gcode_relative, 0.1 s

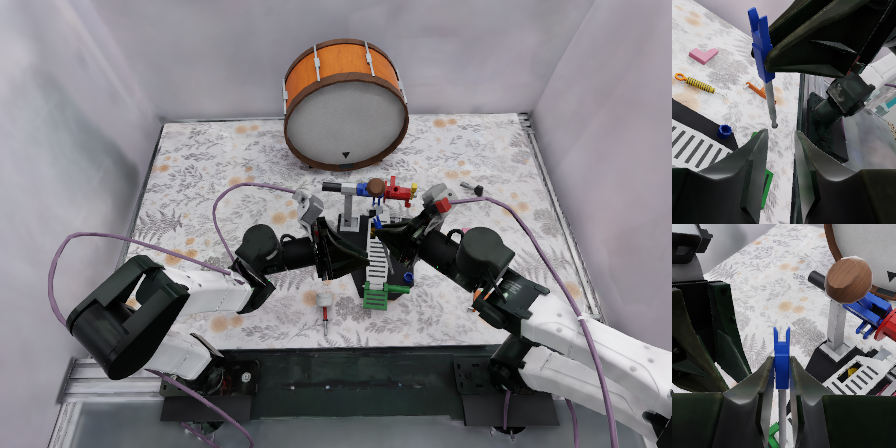R 230 -56 229, 68 73 -7, 71 -67 -22, 10. L 196 -13 187, 18 -98 7, -84 -11 53, 22. Camera -126 23 853, 51 2 -86, 0 -100 -2

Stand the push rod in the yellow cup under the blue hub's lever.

T1 G91 G1 X0.6 Y-0.4 Z0.0 A0.0 B0.0 C0.0 S0.0
